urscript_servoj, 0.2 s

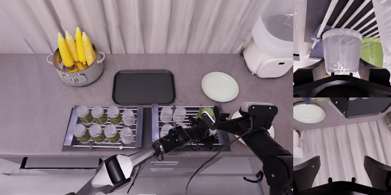R joints -4 55 -80 14 59 -1, 266 -267 345, 87 14 -48, -6 98 18, 85. L joints -62 138 -126 -5 31 3, 305 -285 77, 36 -71 -60, 89 46 -1, 62. Camera 10 -11 859, 51 1 -86, -1 -100 -1
servoj([-0.0640, 0.9622, -1.3918, 0.2488, 1.0377, -0.0241]) # right
rq_move(4) # right
servoj([-1.0746, 2.4042, -2.1949, -0.0789, 0.5433, 0.0543]) # left
rq_move(70) # left

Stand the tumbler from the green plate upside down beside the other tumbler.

servoj([-0.0040, 0.9754, -1.4086, 0.1485, 0.9855, -0.0415]) # right
rq_move(0) # right
servoj([-1.0843, 2.3760, -2.1464, -0.0471, 0.4382, 0.0440]) # left
rq_move(108) # left
